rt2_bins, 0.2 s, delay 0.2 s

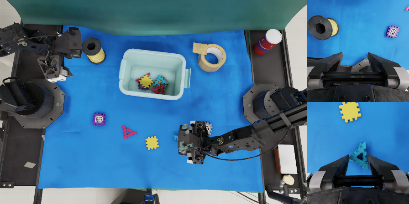R -144 -117 39, 5 45 -89, 100 -9 1, 41. L 103 297 184, 3 -20 -98, -99 -15 0, 60. Camera -158 20 819, 21 -2 -98, 1 -100 2

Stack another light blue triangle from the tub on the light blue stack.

0 128 128 129 128 128 128 110 128 128 128 128 128 128 0
